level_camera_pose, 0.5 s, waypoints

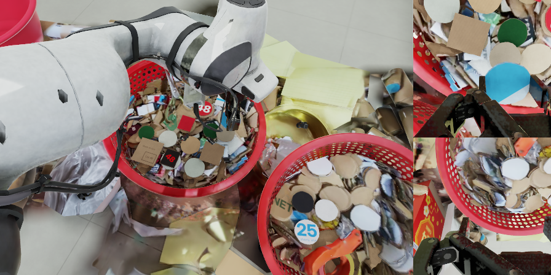R 412 470 60, 16 86 48, -94 -2 35, 88. L 59 612 397, 0 100 0, 0 0 100, 55. Camera 876, 0 87 49, 100 0 0
R603617265516586548406498535088 L515653349500600500500500600055

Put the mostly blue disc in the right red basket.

L550638328500600500472500596045
